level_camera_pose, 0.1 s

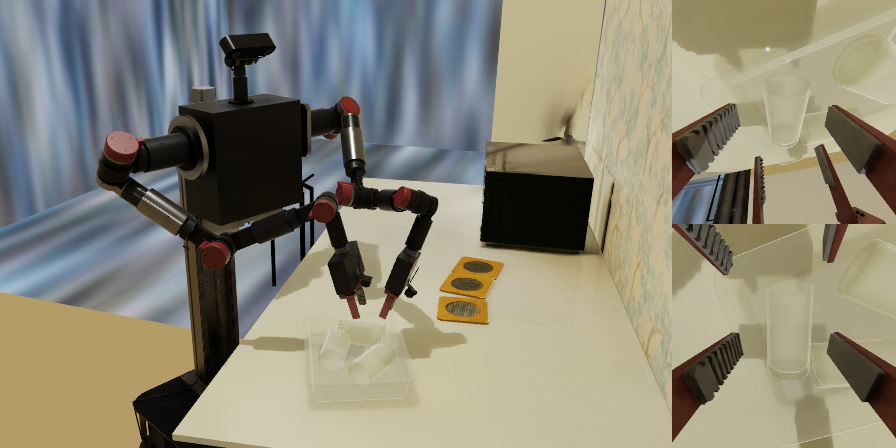R 59 784 1520, 27 96 -6, -25 1 -97, 70. L 132 786 1513, -35 93 -9, -26 -19 -95, 70. Base. Head 0 48. Camera 890, 0 34 94, 100 0 0
R515696630527596494475501403070 L533697628465593491474481405070 B500500500 E500500

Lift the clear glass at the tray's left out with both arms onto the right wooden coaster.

R515696630528596494475501403070
